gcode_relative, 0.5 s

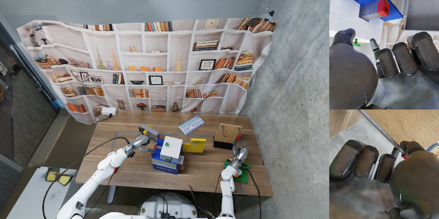R 620 -505 187, 99 14 -7, -14 99 0, 5, tips -47 -149 232, -46 -162 231, -21 -135 138, -1 -137 134, 13 -143 127. L 494 109 285, 1 -69 -72, 99 -12 12, 34, tips -65 144 218, -64 187 218, -33 154 123, -15 157 118, 1 164 112. Camera -62 9 1343, 64 3 -77, 4 -100 -1

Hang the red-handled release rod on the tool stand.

T1 G91 G1 X6.5 Y-0.7 Z-0.6 A0.2 B0.0 C-0.1 S0.0
T2 G91 G1 X0.0 Y0.0 Z0.0 A0.0 B0.0 C0.0 S35.6
